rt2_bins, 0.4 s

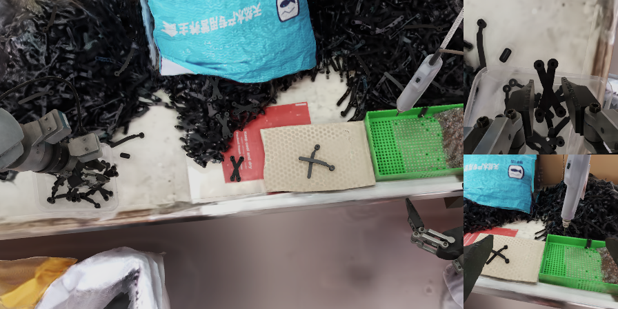R 425 -328 232, 93 27 -26, 28 -96 1, 100. L 507 265 77, 15 -36 -92, -92 -40 0, 25. Camera 101 5 1143, 39 1 -92, 1 -100 0

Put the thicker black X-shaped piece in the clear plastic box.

0 128 128 128 128 128 128 0 127 142 117 127 127 118 219
